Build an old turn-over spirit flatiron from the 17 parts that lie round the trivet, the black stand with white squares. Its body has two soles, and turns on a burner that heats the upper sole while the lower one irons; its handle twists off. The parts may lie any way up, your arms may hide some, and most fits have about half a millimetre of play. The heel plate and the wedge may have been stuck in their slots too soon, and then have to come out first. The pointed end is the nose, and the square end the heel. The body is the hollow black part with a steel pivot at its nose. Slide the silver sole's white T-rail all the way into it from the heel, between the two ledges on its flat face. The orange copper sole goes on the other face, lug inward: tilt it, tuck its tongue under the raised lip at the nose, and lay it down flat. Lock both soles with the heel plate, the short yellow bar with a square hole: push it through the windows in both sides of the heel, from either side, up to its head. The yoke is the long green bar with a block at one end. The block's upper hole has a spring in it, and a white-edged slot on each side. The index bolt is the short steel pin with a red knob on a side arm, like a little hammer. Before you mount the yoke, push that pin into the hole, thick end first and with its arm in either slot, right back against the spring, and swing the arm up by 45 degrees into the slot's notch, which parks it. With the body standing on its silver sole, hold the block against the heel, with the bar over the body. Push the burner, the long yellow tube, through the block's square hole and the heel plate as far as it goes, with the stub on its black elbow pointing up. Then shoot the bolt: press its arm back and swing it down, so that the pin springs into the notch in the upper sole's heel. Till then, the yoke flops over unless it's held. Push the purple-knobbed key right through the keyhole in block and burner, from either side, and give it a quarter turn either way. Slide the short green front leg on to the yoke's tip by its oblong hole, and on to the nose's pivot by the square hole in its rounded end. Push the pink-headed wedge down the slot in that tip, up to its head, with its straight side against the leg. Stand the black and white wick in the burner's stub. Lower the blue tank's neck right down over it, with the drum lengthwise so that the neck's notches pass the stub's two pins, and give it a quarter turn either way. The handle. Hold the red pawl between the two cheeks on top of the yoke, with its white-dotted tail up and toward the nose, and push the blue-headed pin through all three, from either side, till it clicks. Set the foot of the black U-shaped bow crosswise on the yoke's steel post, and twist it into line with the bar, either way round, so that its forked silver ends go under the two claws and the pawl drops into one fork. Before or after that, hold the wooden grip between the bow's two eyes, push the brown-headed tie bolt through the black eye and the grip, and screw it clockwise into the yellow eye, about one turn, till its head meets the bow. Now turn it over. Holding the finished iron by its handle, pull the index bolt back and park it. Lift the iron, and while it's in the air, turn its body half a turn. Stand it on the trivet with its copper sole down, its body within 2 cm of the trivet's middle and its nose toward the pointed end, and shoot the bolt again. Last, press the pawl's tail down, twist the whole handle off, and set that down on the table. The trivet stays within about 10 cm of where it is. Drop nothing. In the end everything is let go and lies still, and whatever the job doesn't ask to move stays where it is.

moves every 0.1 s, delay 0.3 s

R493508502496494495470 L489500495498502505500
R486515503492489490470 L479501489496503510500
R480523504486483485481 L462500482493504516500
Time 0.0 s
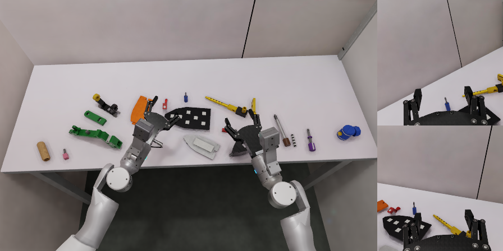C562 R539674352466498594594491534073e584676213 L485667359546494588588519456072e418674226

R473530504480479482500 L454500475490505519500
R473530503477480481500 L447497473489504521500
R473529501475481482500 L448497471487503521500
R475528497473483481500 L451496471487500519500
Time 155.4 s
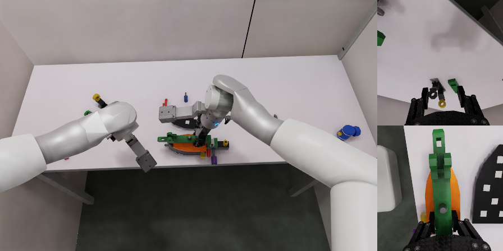C562 R505699342475597503500497600026e574615284 L444691346478591535425507434049e405599273

L460523529501495506500
L468520526501497505500
L478516520502499504500
L483512514502500504500
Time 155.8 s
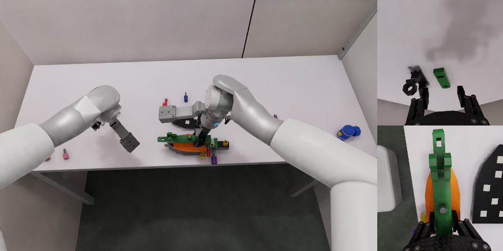C562 R505699342475597503500497600026e574615284 L423700361468589532433502425049e410604276

L492507506
L497503501
hold
hold
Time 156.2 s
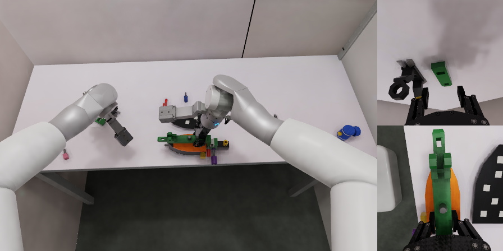C562 R505699342475597503500497600026e574615284 L415705368463587534434501425049e415610279

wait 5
L496507503
L492515507
L491519507
L491519506
L492515505
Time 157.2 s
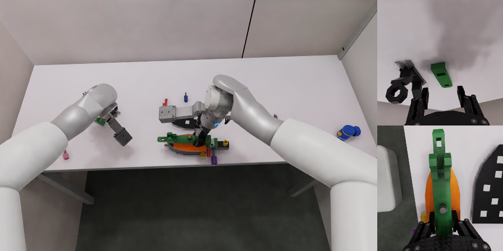C562 R505699342475597503500497600026e574615284 L414707370463586534434501425049e417612279

L493513503
L497507502500499500460
L499503500500499500460
L500500500500500500464
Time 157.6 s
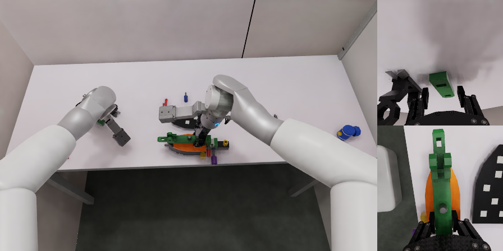C562 R505699342475597503500497600026e574615284 L411714372463586534434501425049e421618280

L500500500500500500474
L500500500500500500474
L500500500500500500474
hold
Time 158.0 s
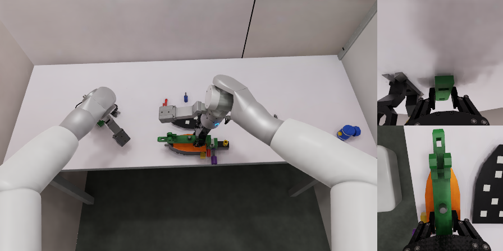C562 R505699342475597503500497600026e574615284 L410715373462586533434500425026e422619281

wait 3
L500491499
L500481499
L500478502
L500482502
L501490501
L500495501
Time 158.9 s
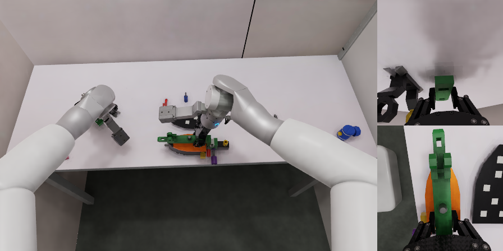C562 R505699342475597503500497600026e574615284 L410711372462586533434500425026e420617280

hold
hold
hold
R500500500500500500515 L509491495499501494490
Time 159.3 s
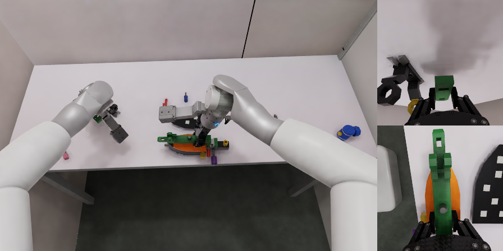C562 R505699342475597503500497600026e574615284 L410708372462586533434500425026e418614280

R500500500500500500515 L517483490497502489490
R500500500500500500513 L528469490497510489490
L539462489498517490490
R503488500 L547460490501524493490
R506476500 L549461492503529496490
R503469505506493504488 L553466490503530496490
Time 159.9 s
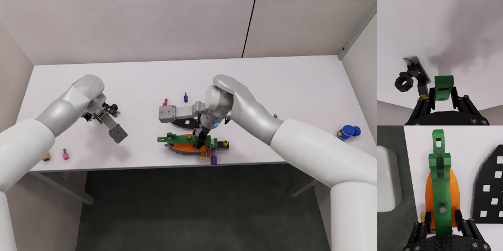C562 R505699342475597503500497600039e574615283 L419700368477592532428506431026e411607277

R499470507512487507488 L554470490504529495490
R497474510518481508493 L556474489504528495490
R494476512523477508500 L556476488505527494490
R496478512526477509500 L557477487505526494490e494500496
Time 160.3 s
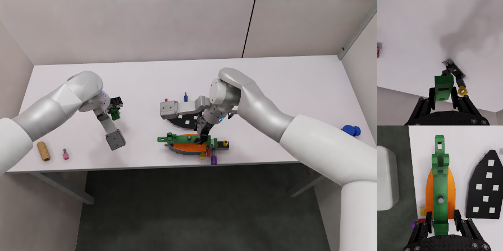C562 R506690343471596506493492599033e579611282 L440686364499592540407513466026e404597272

R497479511528477510500 L556479486505525494490e497503499
R501480509529479511500 L559481485505525493490
R502481506528480512500 L557482484504524494490
R506482504527482514500 L556482484504523495490
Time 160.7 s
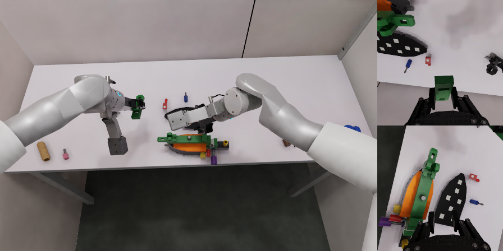C562 R503679349454585527466455583029e592610277 L463676359522588542403522506026e402594270

R508481503527484515500 L554481485505521495490
R511484500522487514500 L544485487504517496490
R510486498517489512500 L536488489504515497490
R510490500512493509500 L526491492503510498490e506505505
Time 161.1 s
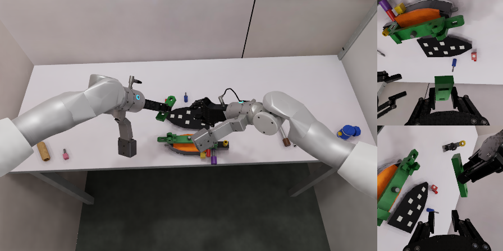C562 R503668353429557542459419542029e604613268 L486668353544582537413528540026e404594271

R508493501508496506500 L518494494501507498490e504506504
R505497500504498503500 L510498497500504499490
R503500500 L503500500
hold
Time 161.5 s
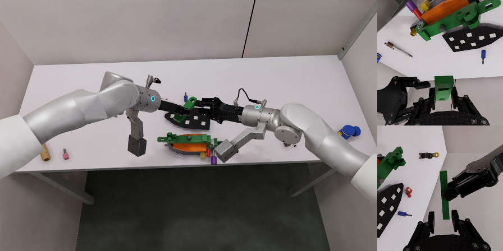C562 R506661352416534542469406515029e610616263 L499663348553579531423529557026e407594273

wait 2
R492502504
R484504508499499501500
R482505507
R486505506
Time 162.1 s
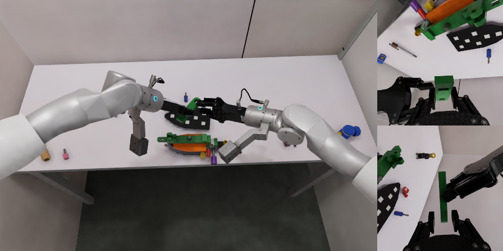C562 R507661352415532542471405513029e610617262 L501663348554578530425529559026e408595274

R492503503500500500472
R497501501500500500472
R500500501500500500485
R499500500500500500489
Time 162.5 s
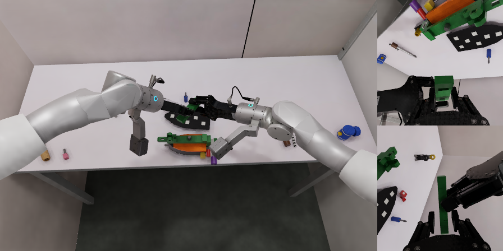C562 R501663355414531540471405513022e606619266 L501663348554578530425529559026e408595274

R500500500500501500489
R500500500500501500489
hold
hold
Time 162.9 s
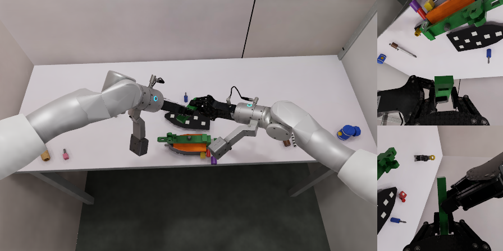C562 R501663355414531540472405513012e605619267 L501663348554578530425529559026e408595274

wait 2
L500500500500500500514
L500500500500500500514
L500500500500500500512
hold
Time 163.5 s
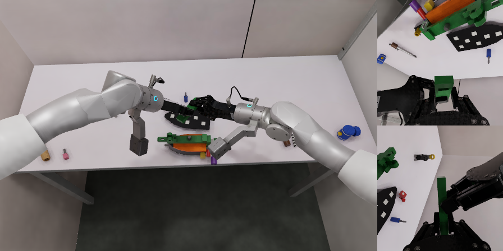C562 R501663355414531541472405513012e605619266 L501663348554578530425529559027e408595274

hold
hold
hold
hold
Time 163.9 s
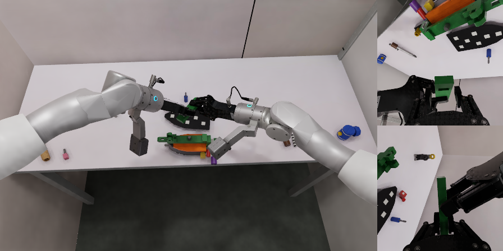C562 R501663355414531541472405513012e605619266 L501663348554578530425529559039e407595274

hold
L493490496
L486480492
L486478493
L490481494
L495490496
L498495500
hold
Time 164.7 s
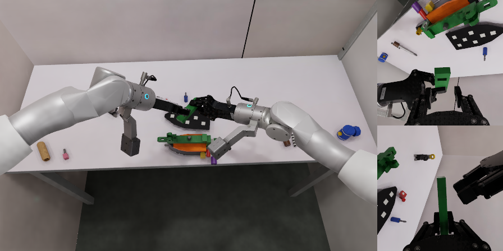C562 R501663355414531541472405513012e605619266 L496657345554579530425530559039e404592271

hold
R499500500497502504490 L501500503504503501500
R499501500495504509490 L503500505508505503500
R500501500495505511490 L505505501505505502500
R500501499495505511490 L506510498502505501500
